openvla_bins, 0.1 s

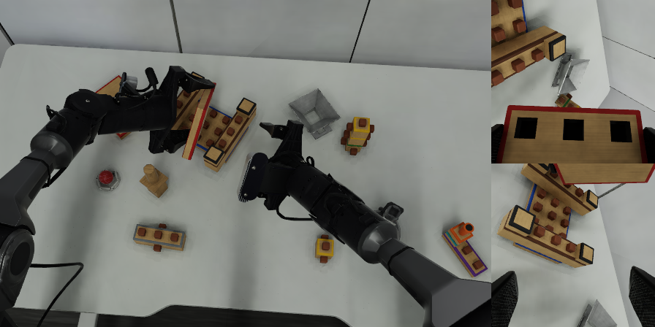R 28 -24 852, -45 -41 79, 25 -91 -33, 80. L -84 -97 870, 72 -13 68, 31 -82 -48, 95. Camera 943, 0 -40 -92

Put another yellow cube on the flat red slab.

136 134 133 120 136 128 203 118 125 131 134 118 124 139
